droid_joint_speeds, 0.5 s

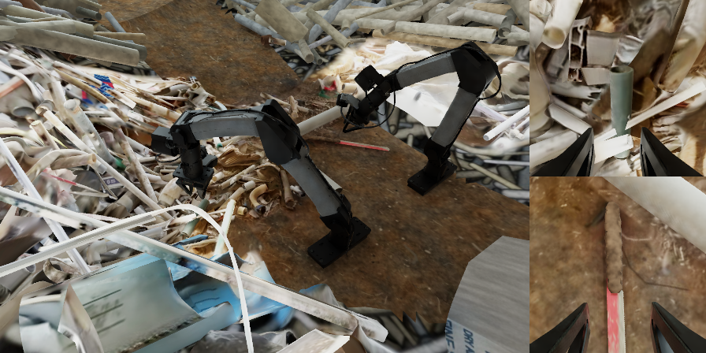R joints 9 85 47 -24 -15 -27, 327 -135 84, 41 33 -85, 64 -77 1, 50. L joints 36 127 112 -73 -1 93, 354 488 92, 2 2 -100, -84 -55 -2, 39. Camera -353 774 859, 57 -44 -69, -61 -79 0

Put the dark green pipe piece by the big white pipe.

[0.00, -0.01, 0.00, 0.00, 0.01, 0.00, 0.49, 0.00, 0.00, 0.00, 0.00, 0.01, 0.01, 0.61]
